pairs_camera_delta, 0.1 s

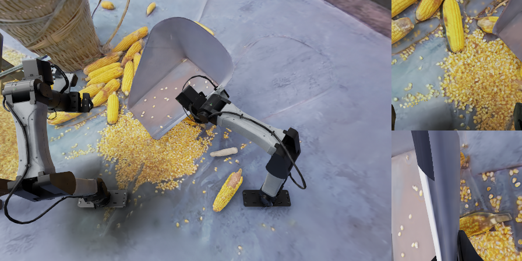R 34 -113 863, 8 -34 94, 62 75 22, 4. L -434 -93 776, -1 1 100, 100 0 1, 98. Camera 972, 1 -46 -89

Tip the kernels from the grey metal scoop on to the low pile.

R: position x=+0 y=+0 z=+0 rotation rx=+0.0 ry=+0.1 rz=-0.2 grip=-4 | L: position x=+0 y=+0 z=+0
